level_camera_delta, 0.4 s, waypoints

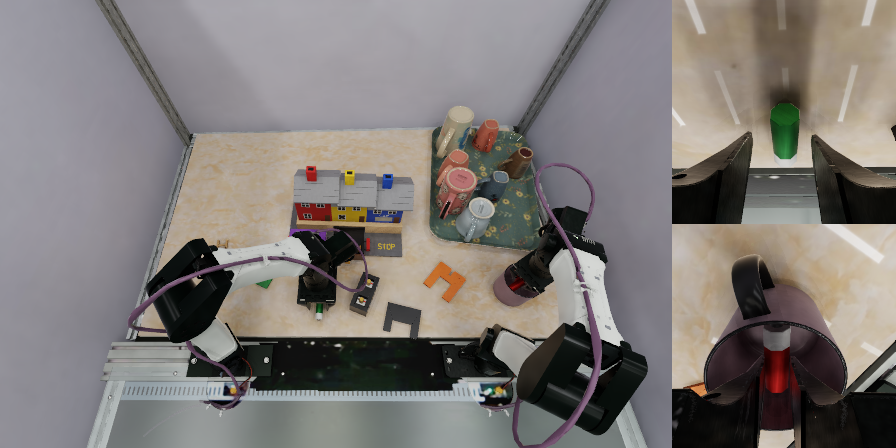R 428 789 281, 29 94 16, 49 0 -87, 18. L -74 846 242, 0 100 0, 100 0 -4, 42. Camera 863, -3 87 50, 100 3 0

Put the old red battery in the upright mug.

R500500500500500500482 L498502499499500501495
